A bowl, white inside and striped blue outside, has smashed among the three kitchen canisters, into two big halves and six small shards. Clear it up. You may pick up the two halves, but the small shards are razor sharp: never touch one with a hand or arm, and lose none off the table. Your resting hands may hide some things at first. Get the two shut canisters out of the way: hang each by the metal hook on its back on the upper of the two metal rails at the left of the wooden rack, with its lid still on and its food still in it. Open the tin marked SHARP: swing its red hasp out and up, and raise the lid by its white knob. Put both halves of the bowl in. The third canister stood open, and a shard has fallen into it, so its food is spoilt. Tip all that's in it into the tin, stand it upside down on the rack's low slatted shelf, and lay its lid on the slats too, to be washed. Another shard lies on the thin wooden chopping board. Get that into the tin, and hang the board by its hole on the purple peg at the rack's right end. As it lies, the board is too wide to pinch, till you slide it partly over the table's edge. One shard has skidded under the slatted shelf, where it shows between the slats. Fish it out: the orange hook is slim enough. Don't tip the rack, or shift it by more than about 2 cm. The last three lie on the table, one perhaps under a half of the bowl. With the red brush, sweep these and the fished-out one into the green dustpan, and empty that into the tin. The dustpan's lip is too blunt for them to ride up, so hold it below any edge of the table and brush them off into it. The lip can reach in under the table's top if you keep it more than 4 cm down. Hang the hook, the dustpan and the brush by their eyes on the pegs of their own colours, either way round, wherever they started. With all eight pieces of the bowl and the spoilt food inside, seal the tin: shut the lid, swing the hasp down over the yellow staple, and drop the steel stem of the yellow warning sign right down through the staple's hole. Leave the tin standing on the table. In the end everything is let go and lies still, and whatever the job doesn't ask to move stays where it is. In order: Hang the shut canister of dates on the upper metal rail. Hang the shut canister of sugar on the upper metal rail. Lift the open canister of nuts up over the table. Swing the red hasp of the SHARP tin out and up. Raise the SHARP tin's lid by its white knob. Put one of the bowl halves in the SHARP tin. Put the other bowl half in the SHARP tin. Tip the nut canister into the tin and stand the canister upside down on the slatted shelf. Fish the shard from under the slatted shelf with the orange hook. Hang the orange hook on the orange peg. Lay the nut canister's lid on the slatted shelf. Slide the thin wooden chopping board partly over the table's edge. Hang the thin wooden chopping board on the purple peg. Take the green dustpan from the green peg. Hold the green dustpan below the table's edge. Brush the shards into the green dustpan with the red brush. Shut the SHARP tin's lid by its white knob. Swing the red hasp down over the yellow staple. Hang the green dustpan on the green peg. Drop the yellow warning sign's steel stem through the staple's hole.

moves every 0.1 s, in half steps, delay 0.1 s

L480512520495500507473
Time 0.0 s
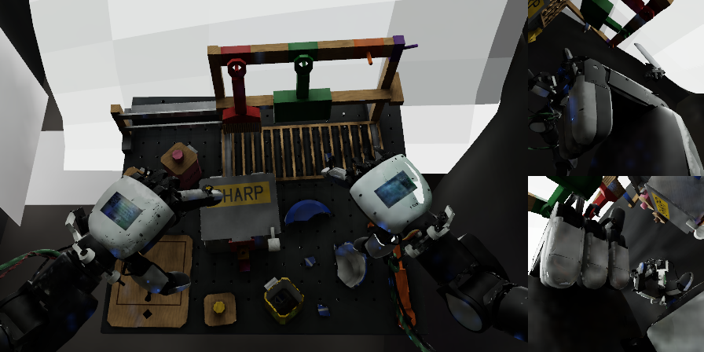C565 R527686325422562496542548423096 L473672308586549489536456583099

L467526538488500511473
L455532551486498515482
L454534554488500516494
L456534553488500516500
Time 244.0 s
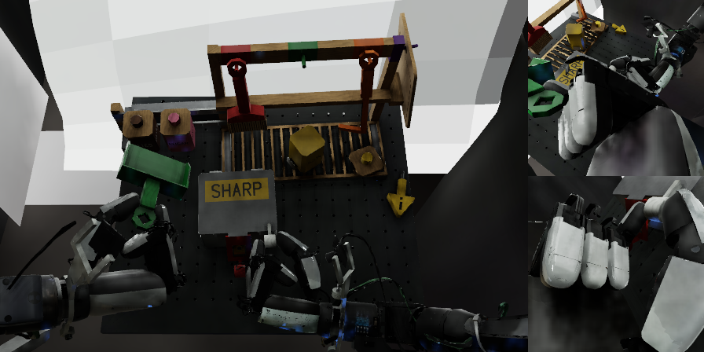C565 R497695312472556578595505531017 L458657313497549587588543479018

hold
hold
hold
R500502500500500497520
R500500500500500497520
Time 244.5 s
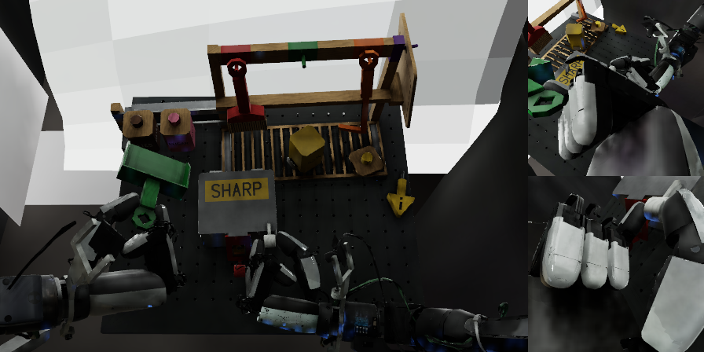C565 R497695312473557578595504530017 L458657313497549587588543479018

R501486477496500498513
R501468456493498501510
R486472451480496502507
R477486459470498500505
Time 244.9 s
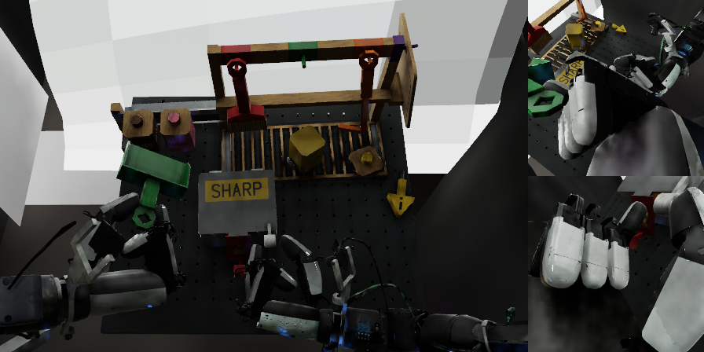C565 R497692307474563573595505530026 L458657313497549587588543479018

R471496470467500500505
R468496473469498501505
R478496482483498502505
R481496485484498501500
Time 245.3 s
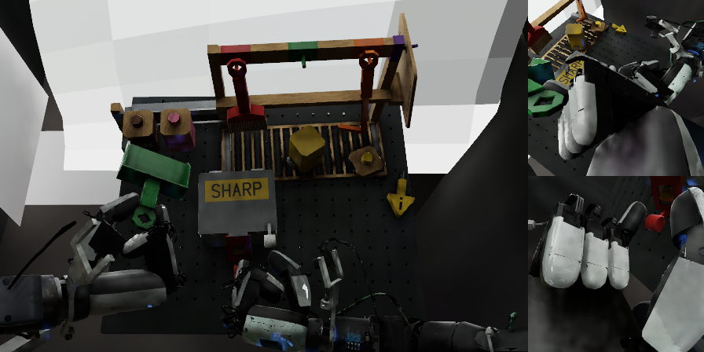C565 R492692303474576559595511528027 L458657313497549587588543479018

R481502485480500499500
R478498485482498500500
R484496488490498501500
R486496491493498501500
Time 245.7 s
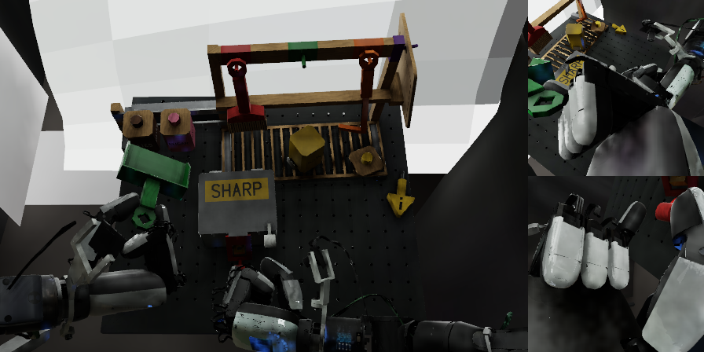C565 R490693301475584549596513526027 L458657313497549587588543479018

R487498488490498501500
R484498488489498502500
R482498486487498501500
R484498488487498501500
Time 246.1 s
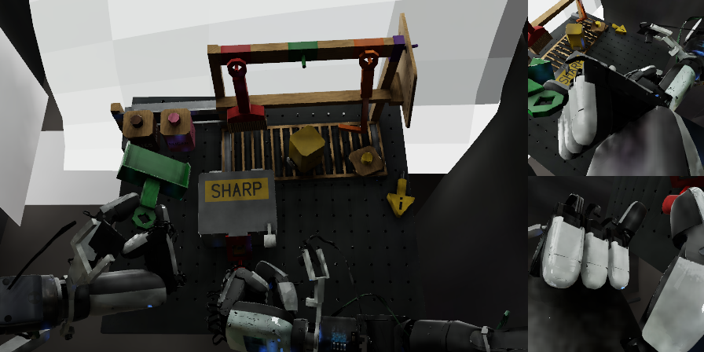C565 R488694300476588542596515524027 L458657313497549587588543479018

R489496491494498503500
R492494494
R495498494
R495498494
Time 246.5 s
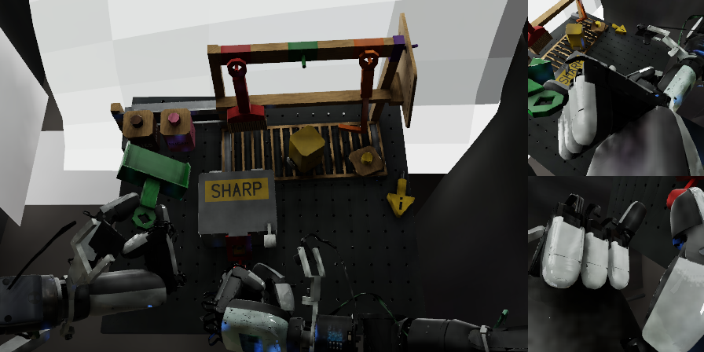C565 R487694299476589539596516524027 L458657313497549587588543479018

R496498496
R496496496
R495496497
R496498496
R496498496
R496498496
R496498496
R496498496
R496496496
R494510503
R494522508
R494526511
R495524510
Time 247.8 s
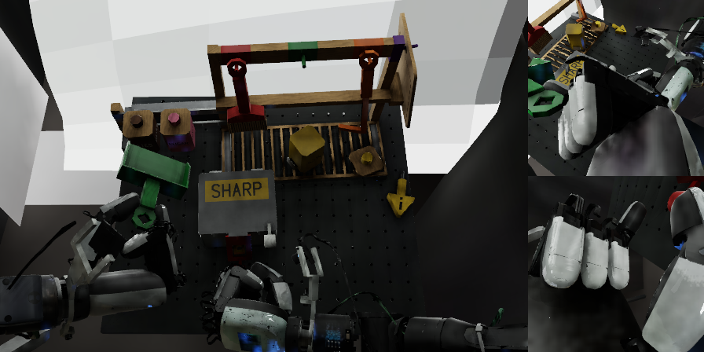C565 R486696301475589539596516524027 L458657313497549587588543479018

R494514505
R494512503
R496512504
R497514505
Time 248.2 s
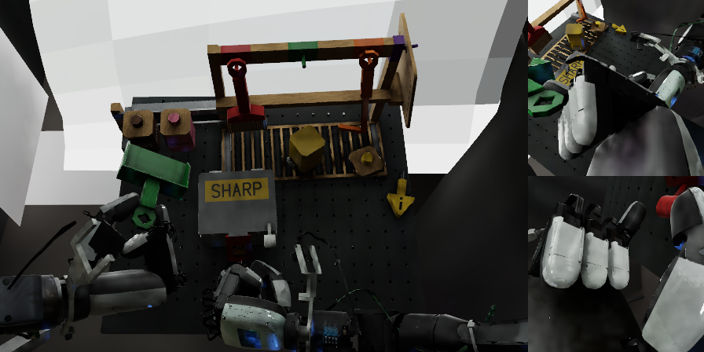C565 R486699302475589539596516524027 L458657313497549587588543479018

R495514507
R494514505
R496508501
R496502498
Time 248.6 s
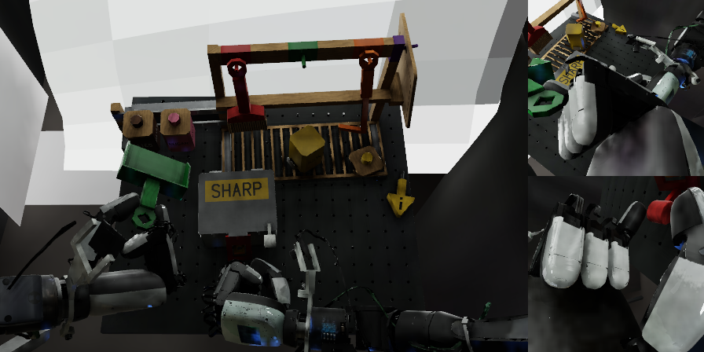C565 R486701303475589539596516524027 L458657313497549587588543479018

R497500497
hold
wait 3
R497500500500498500471
R497500500500498500471
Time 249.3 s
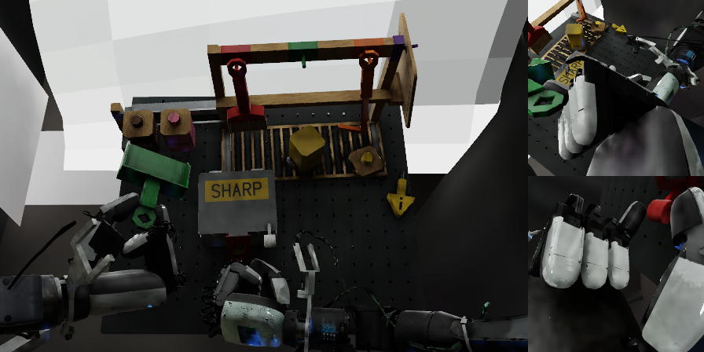C565 R486702303475589539595516525018 L458657313497549587588543479018

R499500501501500499484
R500500500500500500487
R499500499500500500487
R499498499501500501487
hold
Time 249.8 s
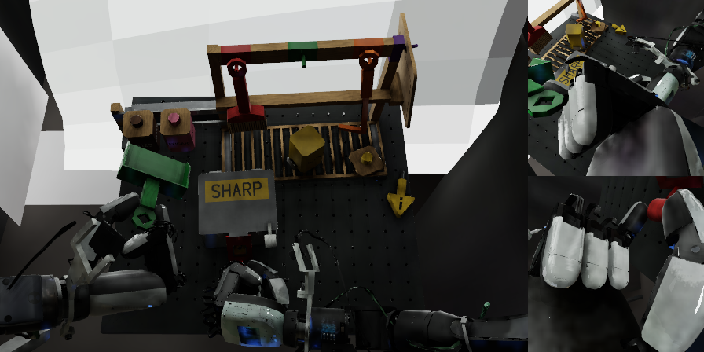C565 R486702303475589539595516525016 L458657313497549587588543479018

hold
hold
hold
R498510507
R498518513
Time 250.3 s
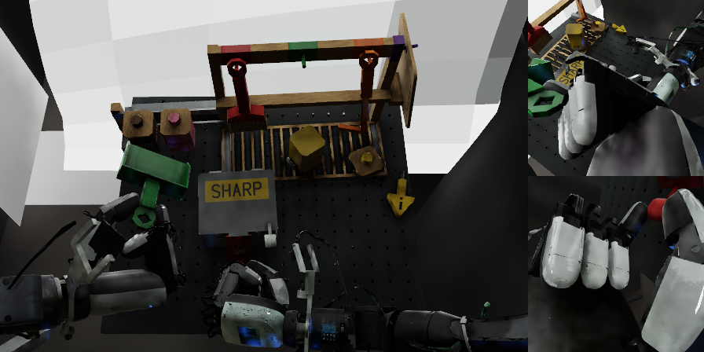C565 R486702303475588539595516525016 L458657313497549587588543479018

R498522518
R498520518
R498514515
R498510513
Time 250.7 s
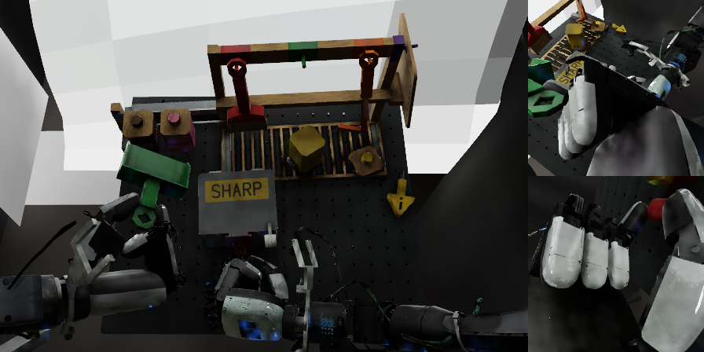C565 R485706306475588540595516525016 L458657313497549587588543479018

R498510513
R498508510
R498508510
R499508511
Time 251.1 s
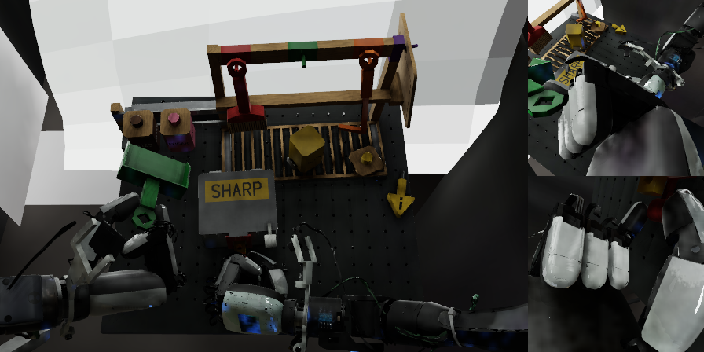C565 R485707309474588540595516525016 L458657313497549587588543479018

R498506510
R498504507
R500504503
R501504501
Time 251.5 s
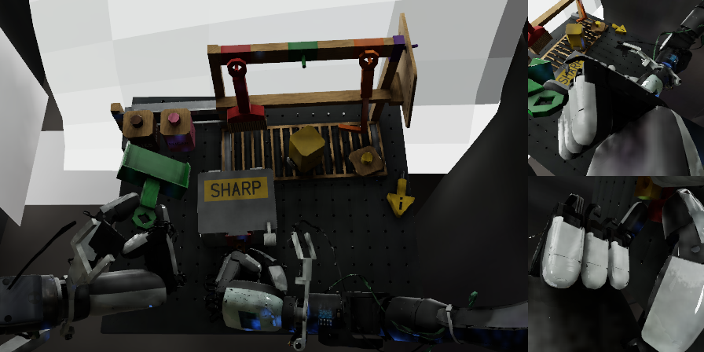C565 R485707309474588540595517526016 L458657313497549587588543479018

R501504501
R501504501
R500504500
R501504501
R501504501
hold
R500504500
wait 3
R499500499499500499518
R496496498499500499518
R501478483499500499514 L523508493504514507490
R506458471501500499509 L545516487509528513490
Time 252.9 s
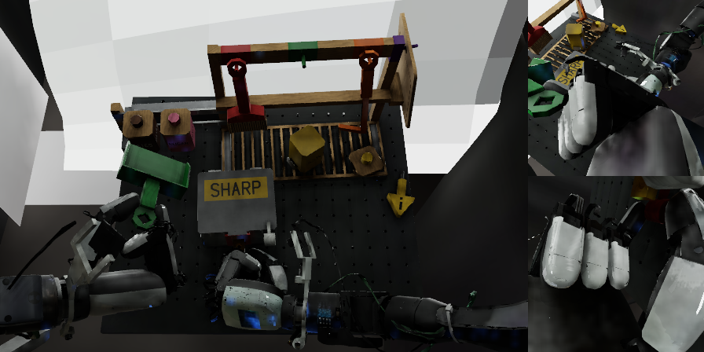C565 R485708309476589538596515524022 L459657313498548588587545478018

R522444462509492492507 L559522482511536515490
R542446466514490485506 L563526481509536513490
R558458478521488479505 L562526479508536515490
R566466487526486475505 L562524482508536515490
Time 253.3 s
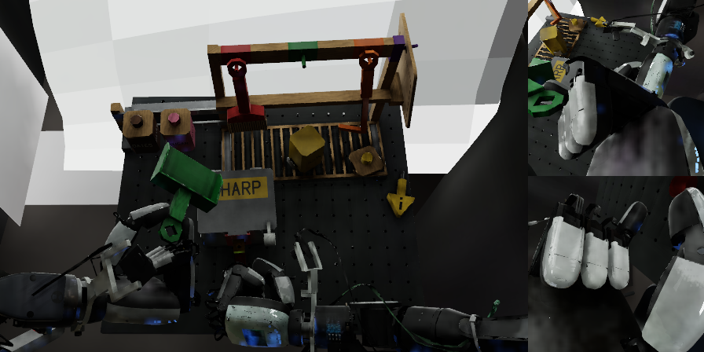C565 R490699301479588544594506532025 L470662309514542590574556462018

R569470490527484473500 L563522481509538513490
R569470490527484473500 L565520482511536512490
R569468490528486475500 L565520482511536515490
R566468490528486475500 L565520482511538515490
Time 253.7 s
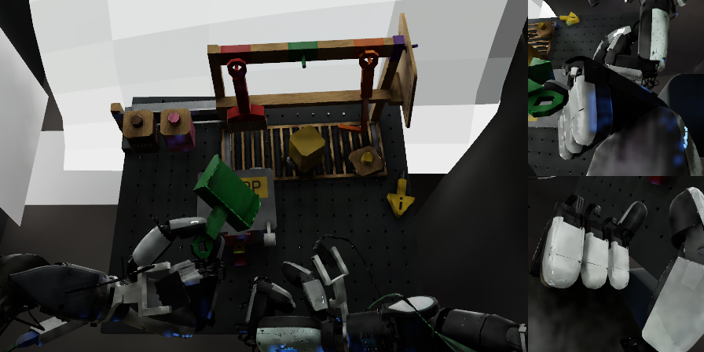C565 R501694299489582557589483542025 L480667306532538587556566451018

R566470487526484475500 L565518482511538512490
R566470487526484475500 L565518482509536513490
R566468487527484473500 L566520481511536515490
R566468487527484473500 L566518481512538513490
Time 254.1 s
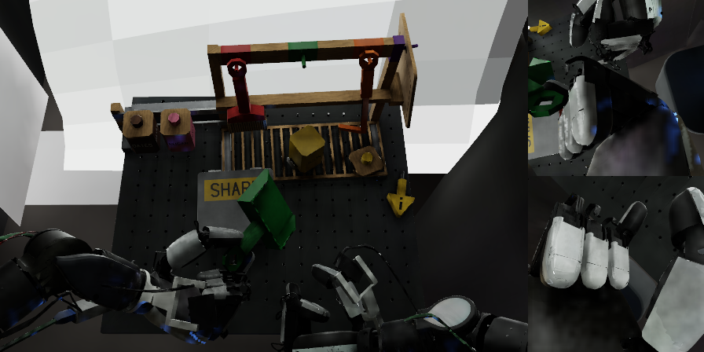C565 R513690296496573568579460547025 L491671303548536580536575445018

R563468487528484475500 L568518480511538512490
R563470487526484475500 L566518481509536513490
R563472484524486473500 L568518480511538515490
R563472484526484475500 L568518480511538515490
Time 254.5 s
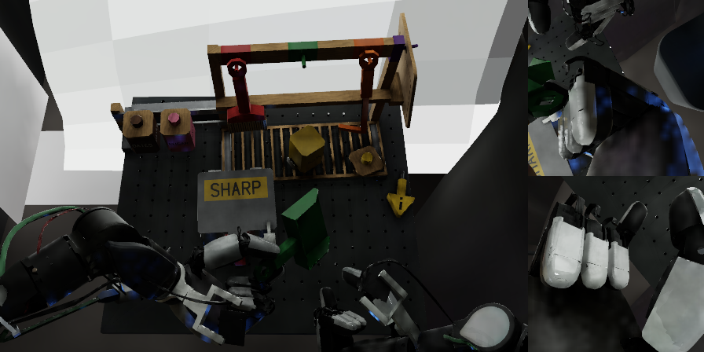C565 R525685293499560580564439547025 L502675300563536569514582444018

R565472482526484475500 L568518480511538515490
R566474484524486473500 L566518478511538512490
R566474484523486472500 L566518478511536512490
R565474482524486473500 L566518478511536515490
